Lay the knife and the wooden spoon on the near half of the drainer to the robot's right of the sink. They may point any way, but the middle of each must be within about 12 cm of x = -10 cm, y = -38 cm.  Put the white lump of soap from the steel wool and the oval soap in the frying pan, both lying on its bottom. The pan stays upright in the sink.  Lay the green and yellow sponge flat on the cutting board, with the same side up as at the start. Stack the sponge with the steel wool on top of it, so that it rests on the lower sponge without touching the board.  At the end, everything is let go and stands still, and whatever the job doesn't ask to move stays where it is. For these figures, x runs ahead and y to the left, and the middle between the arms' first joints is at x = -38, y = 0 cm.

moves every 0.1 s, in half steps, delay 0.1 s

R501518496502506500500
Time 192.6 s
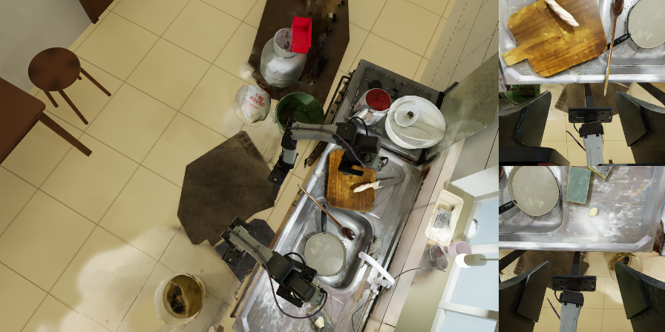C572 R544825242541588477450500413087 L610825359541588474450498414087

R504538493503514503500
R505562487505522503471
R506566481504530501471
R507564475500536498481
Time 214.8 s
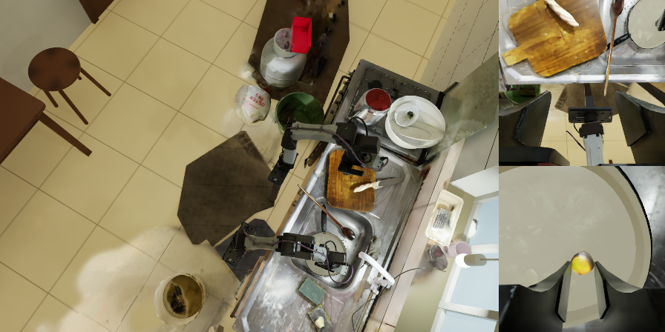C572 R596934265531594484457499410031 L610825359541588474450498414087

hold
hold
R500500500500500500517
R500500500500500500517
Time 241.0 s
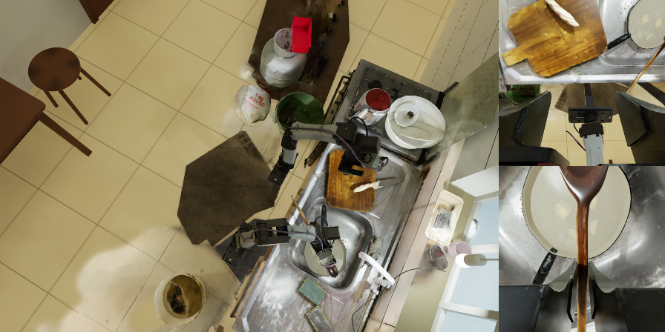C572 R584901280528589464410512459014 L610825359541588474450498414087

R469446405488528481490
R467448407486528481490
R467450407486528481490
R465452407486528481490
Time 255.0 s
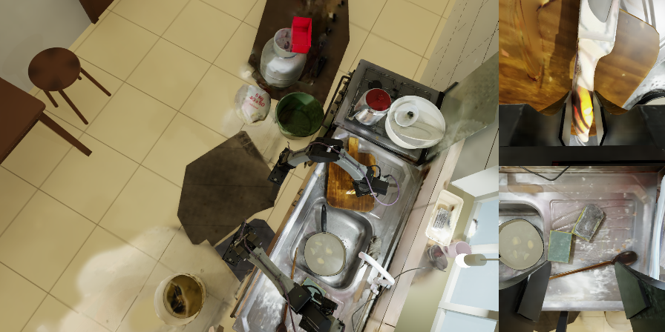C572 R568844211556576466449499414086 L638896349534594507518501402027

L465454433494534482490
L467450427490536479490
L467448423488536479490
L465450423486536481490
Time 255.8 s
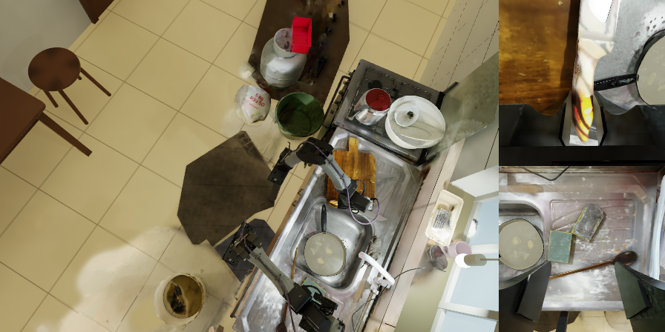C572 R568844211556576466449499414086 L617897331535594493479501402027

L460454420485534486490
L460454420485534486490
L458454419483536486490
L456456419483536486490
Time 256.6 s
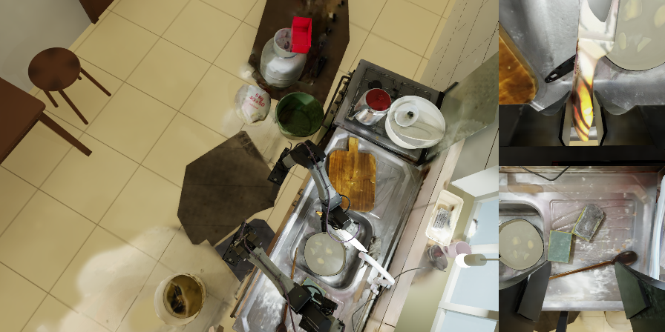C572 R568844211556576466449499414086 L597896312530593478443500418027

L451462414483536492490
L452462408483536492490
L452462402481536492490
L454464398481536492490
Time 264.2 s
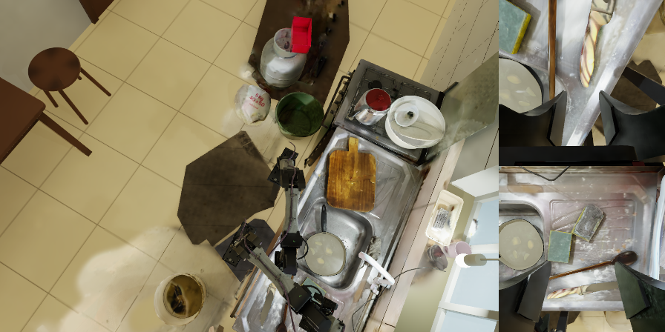C572 R568844211556576466449499414086 L538887260492587451401498512044

L553458575497470493500
L546462553495476493500
L546460553495474493500
L547464557497474493500
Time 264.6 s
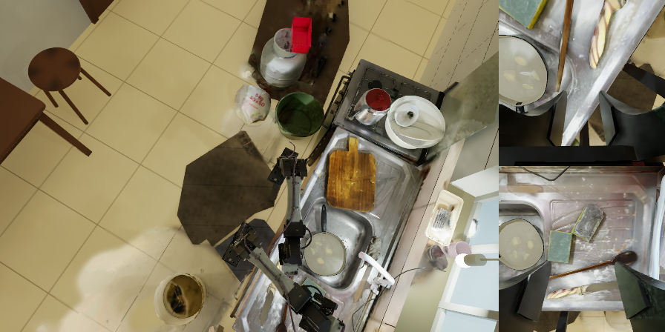C572 R568844211556576466449499414086 L543880269498586448400499503044

L553464575499470494500
L547470559499476494500
L546468563499476494500
L546472571502474492500
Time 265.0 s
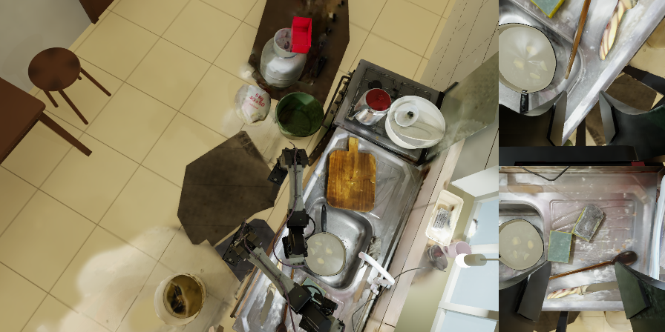C572 R568844211556576466449499414086 L548872275504583444400500493044

L553472587506470493500
L545478569506474493500
L546476569506474493500
L547482578506474493500
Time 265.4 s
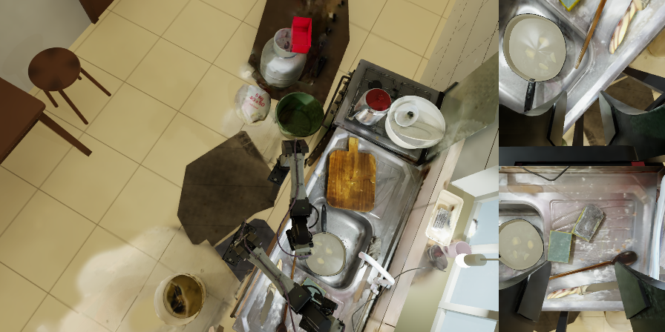C572 R568844211556576466449499414086 L554865282511581442401501483044

L552478593508470493500
L543482577507476495500
R503514505 L543478575505476495500
R506528510 L544484579507474495500
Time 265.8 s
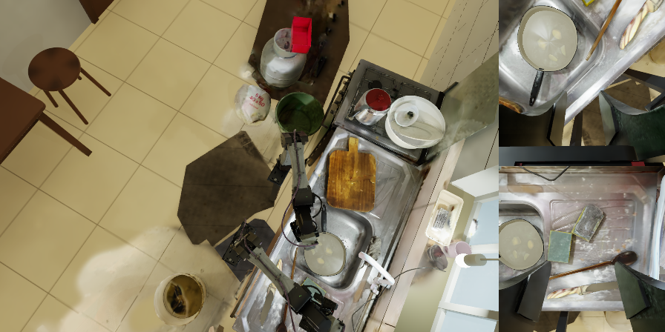C572 R568844211556576466449499414086 L559858291517579441403502474044

R505542513500502500500 L550478591508470493500
R501538515 L539486574508476493500
R504532519500504498500 L539486576507476495500
R508526520497506493500 L542488579509474496500
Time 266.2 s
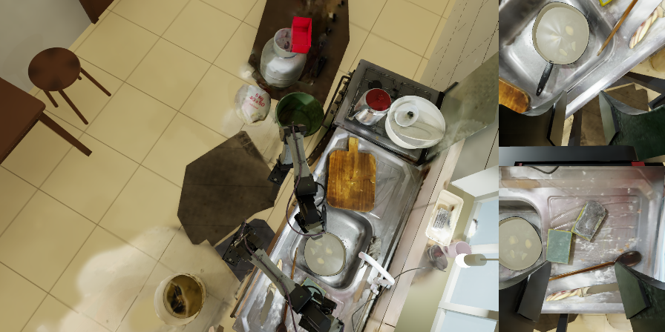C572 R569850211554577467449499414086 L564851299524577441406502465044

R509538526497508495500 L550480591509470496500
R506522522497506495500 L539486574507476495500
R508518518495506493500 L535482573507476495500
R507520516496508491500 L539476576505474495500
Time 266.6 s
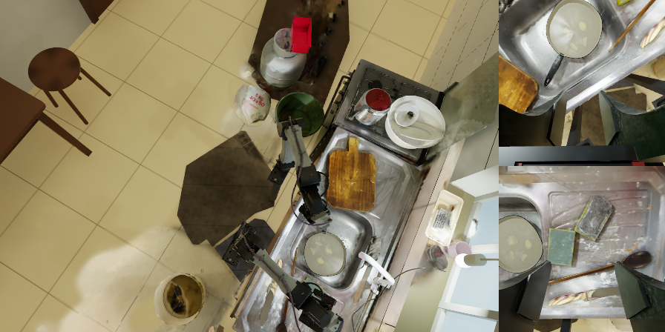C572 R570858214553578466447499415086 L570846307530576443410502456044

R505534524497508493500 L547466584505470495500
R506522522497506495500 L539470568503476495500
R508520520495506493500 L535464565501476494500
R508520518493508492500 L536466571503476495500
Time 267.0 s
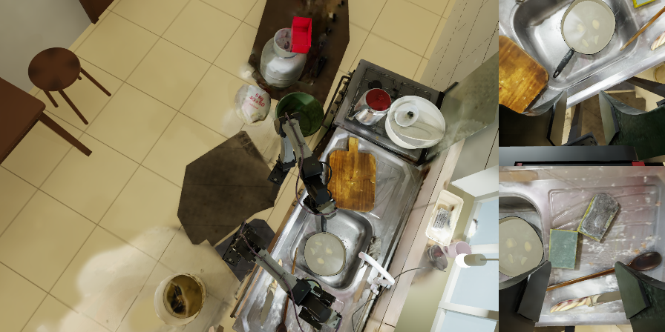C572 R572864216553577465446499416086 L575841316537575445416503447044

R506534522495508493500 L544458581503472495500
R504522517497506495500 L535466567501478494500
R505520515497508493500 L533466566503478495500
R507524516495508493500 L534468571505478495500
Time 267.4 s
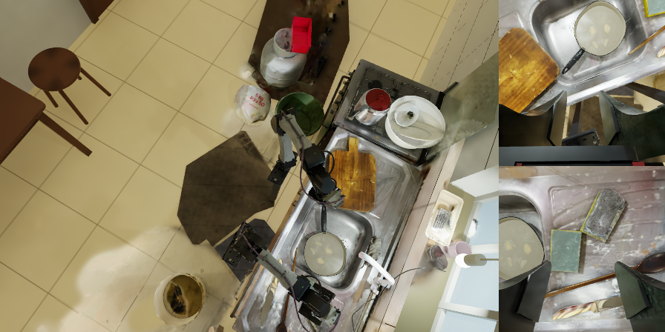C572 R573870218553577463444499417086 L580834324544573447422502438044

R505542524497508495500 L542460581503474495500
R504530521499506496500 L529470564503482497500
R507526516497508495500 L525470565503484497500
R507532514497508493500 L525468565504486499500
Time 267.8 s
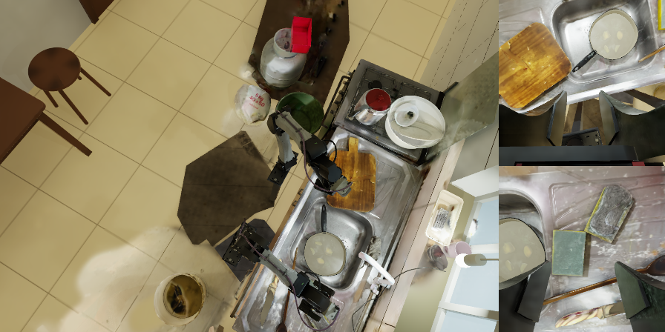C572 R574876221553576462442499418086 L587828333552571452431502428044

R506550522499508496500 L533462575502482498500
R502544519500506498500 L520472558504488499500
R506548518500508498500 L517476555504490499500
R508558518500508500500 L518474559504490501500
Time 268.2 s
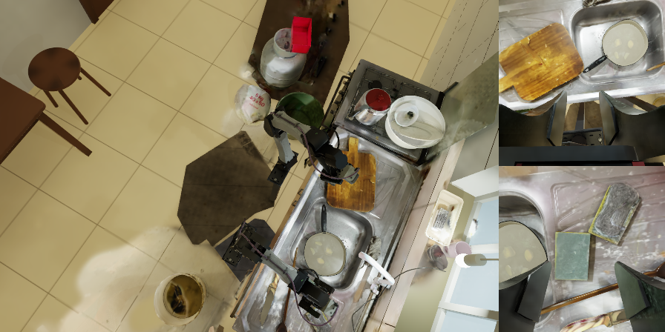C572 R575880223554574460441499419086 L593821342559569457439502421044

R505568524502508500500 L522470560502486500500
R502576527502510502500 L525470563502486500500
R503572523500510500500 L525478556503488503500
R502552517500508500500 L533484564503486505500
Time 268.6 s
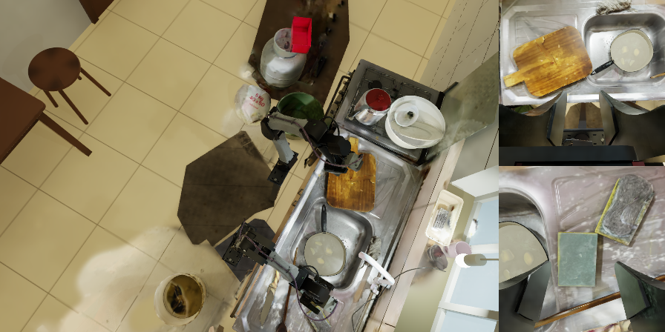C572 R577889226553574459439499421086 L597813352565565461448501415044

R498534510500508500500 L534488561503488505500
R495516503500506498500 L522500540503496505500
R493514505 L518504530503498505500
R490518508 L516506528501498504500
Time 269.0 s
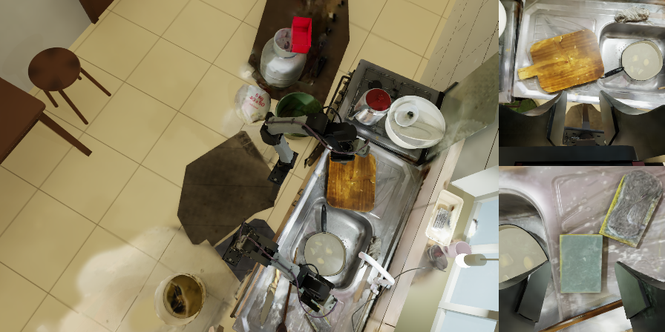C572 R579892227553573457437499422086 L602809362570564468458501409044

R486520509 L521504533501496504500
R488516510 L520504529501496504500
R492510507 L516506520
R497504503 L513510515501500504500
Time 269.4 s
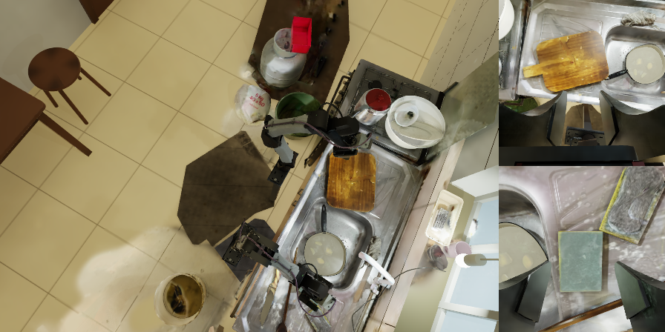C572 R577894227552574457436500423086 L605808367571564471462500407044

L511512515
L511510515501500504500
L513510515
L515510514501500504500
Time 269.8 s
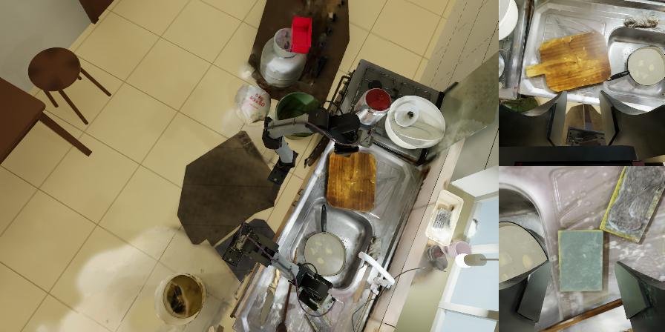C572 R577894228552574457436500423086 L607808370572564472464499407044

L512510509
L509510504
L508508502
L506508501
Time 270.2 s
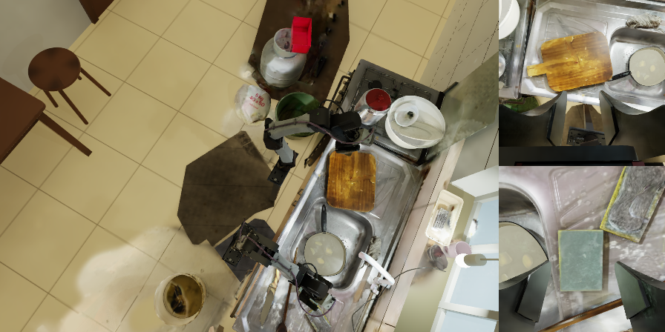C572 R577894228552574457436500423086 L608808371572564472465499406044

L508508502
L506508501
L504506501
hold
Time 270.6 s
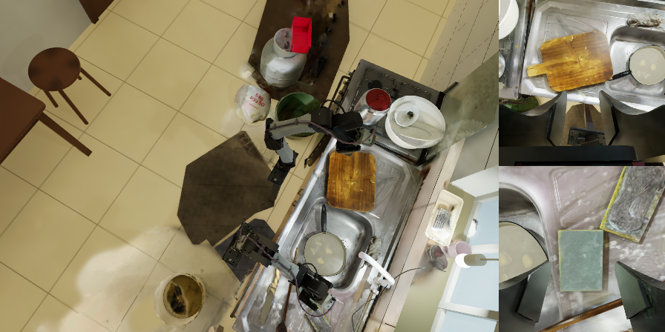C572 R577894228552574457436500423086 L609809371571565472464499407044

hold
hold
R501516504
R501532506
R501546506
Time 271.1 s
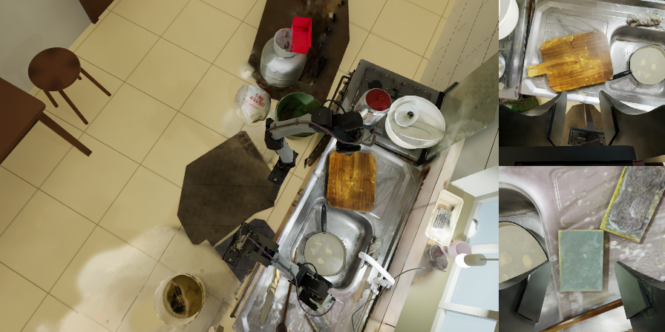C572 R577895228552574457437500423086 L609809371571565472464499407044

R502550502
R504540499
R509524496
R509518496
